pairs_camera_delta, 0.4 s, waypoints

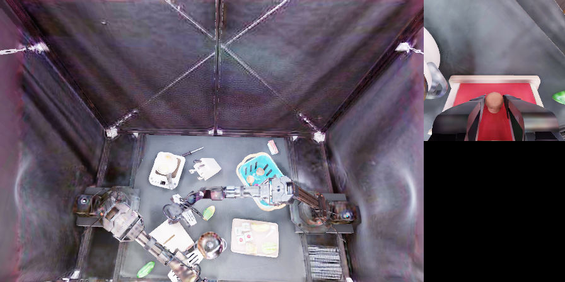R -184 361 1085, -68 67 31, 57 74 -36, 0. L -131 509 1082, -23 15 96, -78 56 -28, 21. Camera 1256, 0 -44 -90

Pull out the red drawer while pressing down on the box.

R: position x=+6 y=+8 z=+9 rotation rx=+0.6 ry=+1.1 rz=-1.5 | L: position x=+26 y=+27 z=-13 grip=-21
